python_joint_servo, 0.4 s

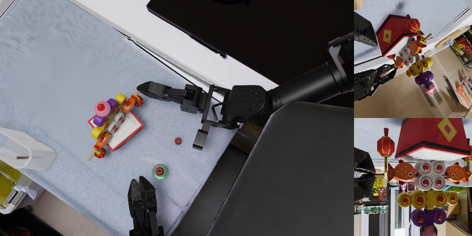R joints 4 -39 55 -94 53 28 -38, 406 -145 123, 95 33 -3, 3 1 100, 3. L joints 31 28 -21 -97 61 -4 -37, 271 60 116, 68 -73 -6, -36 -41 84, 42. Camera 176 27 926, 12 -19 -97, -84 -55 0
right.servo_j([0.073, -0.679, 0.957, -1.640, 0.919, 0.492, -0.656])
right.gripper.move(0.003)
left.servo_j([0.547, 0.482, -0.363, -1.697, 1.065, -0.074, -0.646])
left.gripper.move(0.042)

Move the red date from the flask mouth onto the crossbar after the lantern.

right.gripper.move(0.000)
left.servo_j([0.626, 0.516, -0.399, -1.705, 0.528, -0.372, -0.489])
